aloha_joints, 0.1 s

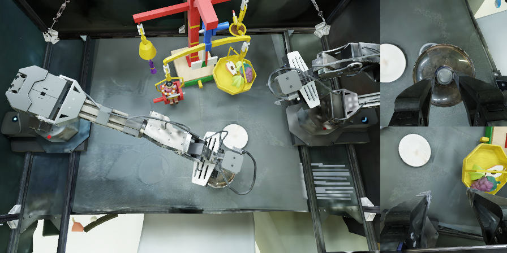R joints -7 -48 45 0 65 -29, 26 -257 225, 6 45 -89, 91 34 23, 52. L joints -17 28 -11 -2 40 2, -177 -92 122, -18 -50 -85, -95 32 1, 25. Camera -257 -3 828, 29 0 -96, -2 -100 0
[-0.292, 0.492, -0.186, -0.033, 0.703, 0.033, 0.40, -0.130, -0.833, 0.789, 0.004, 1.132, -0.510, 0.82]

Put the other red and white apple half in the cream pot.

[-0.295, 0.498, -0.208, -0.030, 0.697, 0.026, 0.00, -0.136, -0.801, 0.788, 0.005, 1.132, -0.518, 0.81]
